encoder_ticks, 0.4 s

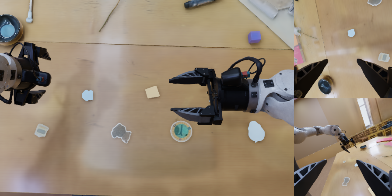R joints -168 31 120 -104 101 -32 56, 303 -63 207, 0 100 -1, 91 0 -42, 82. L joints 140 17 -119 -115 -15 19 -44, 384 278 115, 25 -16 -96, -94 19 -27, 82. Camera 149 0 858, 23 0 -97, 0 -100 0
132,2399,3415,861,3197,1689,2685,82,3642,2242,693,735,1872,2263,1544,82

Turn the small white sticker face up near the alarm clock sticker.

132,2399,3415,861,3197,1689,2685,82,3707,2477,699,785,1827,2190,1556,82
